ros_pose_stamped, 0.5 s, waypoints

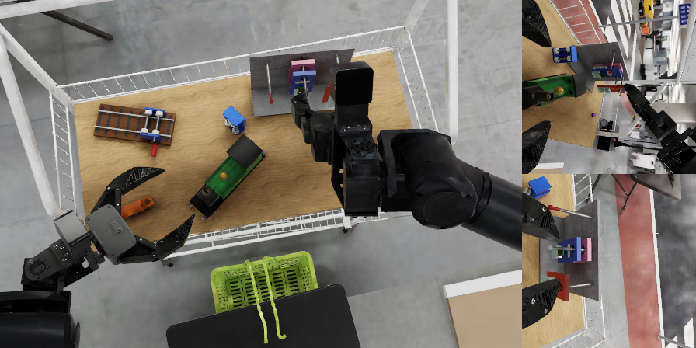R 492 -200 212, 74 -9 -67, -13 -99 -1, 52. L 398 53 171, 38 -89 -25, -92 -39 0, 94. Camera 205 -27 979, 23 -6 -97, -24 -97 0
right_pose: {position: {x: 0.4915, y: -0.1997, z: 0.2125}, orientation: {x: 0.912, y: -0.062, z: 0.405, w: 0.021}}
right_gripper: {position: 0.0518}
left_pose: {position: {x: 0.3981, y: 0.0531, z: 0.1715}, orientation: {x: 0.659, y: -0.434, z: 0.512, w: 0.340}}
left_gripper: {position: 0.0942}

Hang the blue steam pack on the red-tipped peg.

right_pose: {position: {x: 0.4920, y: -0.1784, z: 0.2111}, orientation: {x: 0.911, y: -0.061, z: 0.408, w: 0.027}}
left_pose: {position: {x: 0.3980, y: 0.0531, z: 0.1715}, orientation: {x: 0.659, y: -0.434, z: 0.511, w: 0.340}}
